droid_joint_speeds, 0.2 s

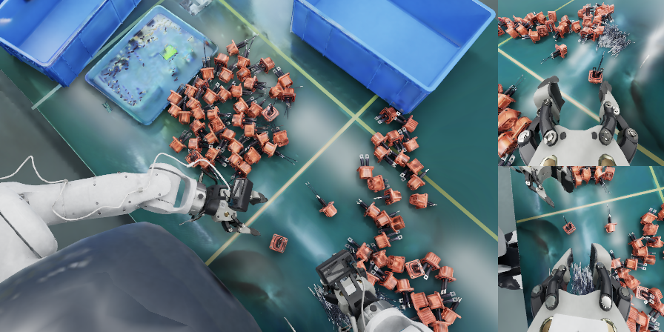R joints -80 -50 77 -114 -37 -49 61, 349 -119 162, 18 73 -66, 97 -22 1, 31. L joints 96 -55 -63 -106 73 -24 -5, 329 68 91, 50 -78 -38, -83 -55 3, 67. Camera 198 -28 1040, 21 21 -96, 70 -71 0

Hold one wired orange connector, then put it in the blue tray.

[0.35, 0.29, -0.48, 0.15, 0.13, -0.11, -0.23, 0.75, -0.13, -0.05, 0.18, 0.22, 0.23, -0.16, 0.28, 0.45]
